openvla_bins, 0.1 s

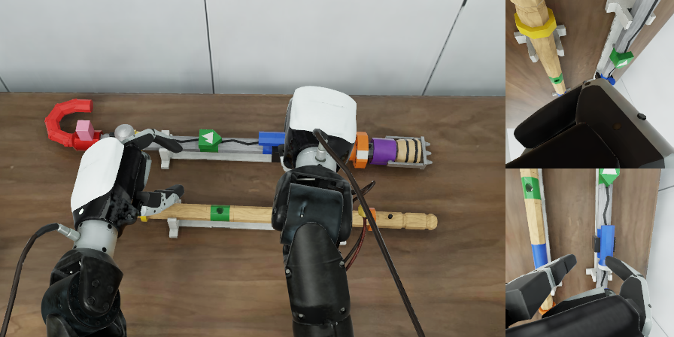R 48 -34 855, -13 34 93, 4 -94 34, 37, tips -6 128 181, -7 183 178, -16 124 109, -30 128 112, -51 130 118. L -103 1 813, 78 2 63, -8 -99 13, 44, tips 49 129 169, 46 192 165, 39 129 100, 54 130 101, 76 130 103. Camera 844, 0 -46 -89

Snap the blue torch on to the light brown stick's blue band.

127 125 131 127 128 128 96 128 128 128 128 128 128 128 128 128 128 128 128 128 128 128 133 126 130 126 126 131 112 128 128 128 128 128 128 128 128 128 128 128 128 128 128 128
